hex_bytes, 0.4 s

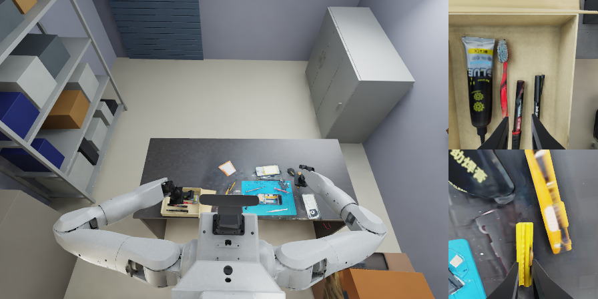R 490 1403 664, 2 99 16, 99 1 -16, 11. L -245 1325 517, 24 97 0, -3 1 -100, 21. Camera 1424, 0 83 55, 100 0 0

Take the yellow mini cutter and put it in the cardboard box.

84D80B6A3801808801F9B800800800800800800C62
